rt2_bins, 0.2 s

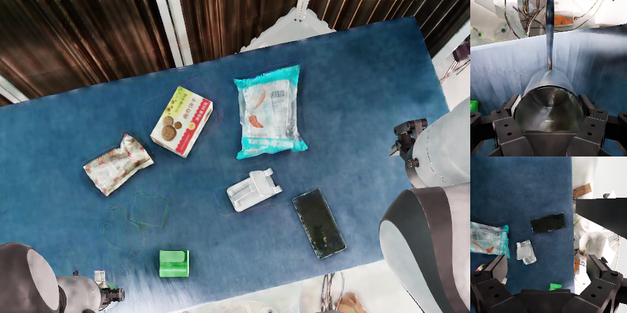R 335 -256 517, 1 1 -100, -100 4 -1, 85. L 278 318 88, 0 0 -100, 12 99 0, 62. Camera 252 17 1245, 23 -5 -97, -21 -98 0

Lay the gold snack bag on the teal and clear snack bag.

0 128 128 128 128 128 128 0 128 128 128 128 128 134 189
